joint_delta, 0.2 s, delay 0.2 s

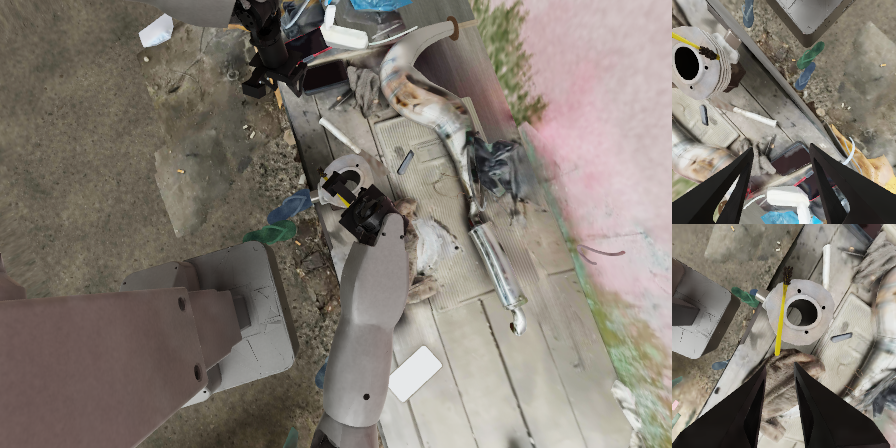R joints -48 -16 66 91 25 -31 82, 502 159 202, -6 31 -95, 84 52 12, 33. L joints 37 91 -63 -103 -12 -31 50, 424 489 196, 7 -28 -96, -73 64 -24, 65. Camera 411 32 965, 4 14 -99, 96 -28 0

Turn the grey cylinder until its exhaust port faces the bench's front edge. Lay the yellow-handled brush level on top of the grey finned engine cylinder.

R495484506515486509488501 L499501499499499495496501
